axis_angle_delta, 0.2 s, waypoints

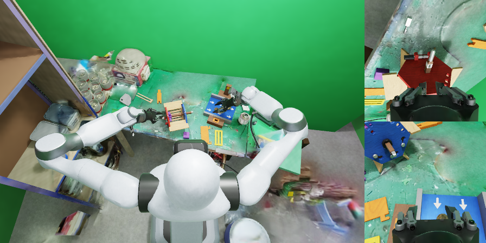R 605 -218 75, 22 56 -80, 94 -35 2, 59. L 514 131 152, 45 -53 -72, 88 41 25, 19. Camera -128 30 1247, 48 -2 -88, -2 -100 1

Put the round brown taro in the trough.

right position: 0.5 -2.2 -0.8; rotation: 0.37 -0.06 -0.93 3.8; gripper: 5.9
left position: 0.0 0.0 0.0; rotation: -0.87 -0.47 -0.17 0.1; gripper: 2.0
